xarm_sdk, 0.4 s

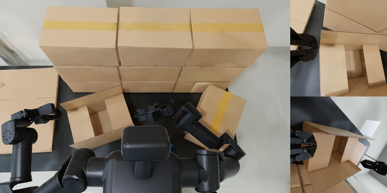R 308 40 281, 1 78 -63, 86 31 40, 0. L 316 472 283, 32 -32 -89, -92 -33 -21, 0. Camera -10 5 1444, 35 -2 -94, 0 -100 2
right.set_servo_cartesian([307.6, 40.3, 281.5, 147.8, -42.1, 132.7])
right.set_gripper_position(0)
left.set_servo_cartesian([316.0, 471.6, 282.5, -166.9, -23.4, -75.7])
left.set_gripper_position(0)

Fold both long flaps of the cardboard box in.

right.set_servo_cartesian([304.8, 36.2, 283.2, 147.8, -42.2, 132.5])
left.set_servo_cartesian([317.4, 474.8, 286.0, -166.7, -23.7, -75.7])
